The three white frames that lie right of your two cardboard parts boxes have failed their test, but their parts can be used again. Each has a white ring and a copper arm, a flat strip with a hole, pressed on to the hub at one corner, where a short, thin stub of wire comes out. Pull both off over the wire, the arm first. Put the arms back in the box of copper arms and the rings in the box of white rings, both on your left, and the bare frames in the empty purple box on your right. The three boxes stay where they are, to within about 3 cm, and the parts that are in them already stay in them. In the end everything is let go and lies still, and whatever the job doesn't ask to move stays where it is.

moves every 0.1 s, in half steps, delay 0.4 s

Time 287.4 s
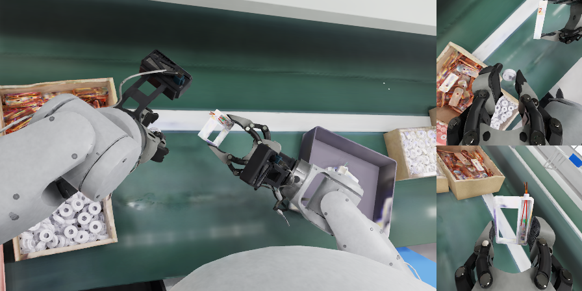C563 R578680312422532554543466583060e660640209 L536669299544584531579479443019e446630234

R628506476445550487490 L415562429481480529490
R626510475449554487490 L426564438484486523490e474468480
R624512474452558486490 L438566447489490517490e476470479
R623514476458562487490 L454564465493494510490
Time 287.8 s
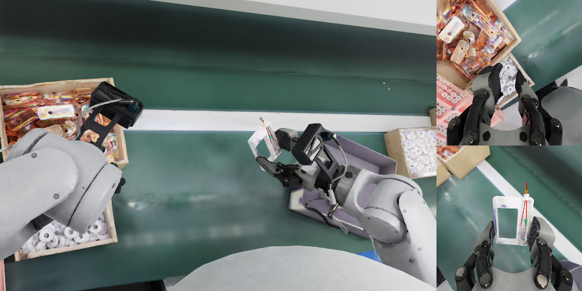C563 R605681306440563550566504575060e664631200 L517680285521595523591490459019e439624227

R622514478464564487490 L473558476496498505490
R620520477469566485490 L486540487497498501518
R619522481475566483490 L492524494499500502518
R596534484482550486490 L496510498500500500514
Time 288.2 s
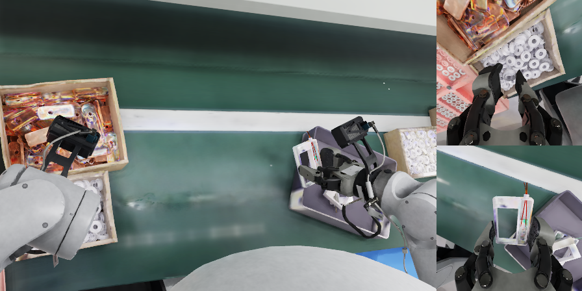C563 R631685300468585542592517535060e666628197 L505692275507598517594499467019e435620223

R576546489487536490490e512496514 L501504498
R545554491492520494490e513494510
R524550495497506497490
R509536495498502499515 L501488503
